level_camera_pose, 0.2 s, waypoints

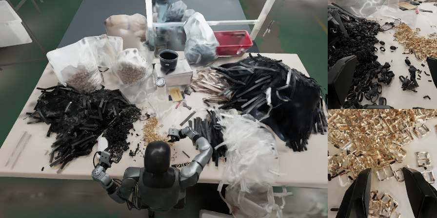R 42 1125 449, -73 68 -3, 0 4 100, 35. L -284 1010 329, 40 27 88, 91 0 -41, 82. Camera 1159, 1 85 53, 100 -1 0
R511781362427568497500504600035 L429752332540527588591500459082

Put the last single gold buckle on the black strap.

R505781371434575505511504599036
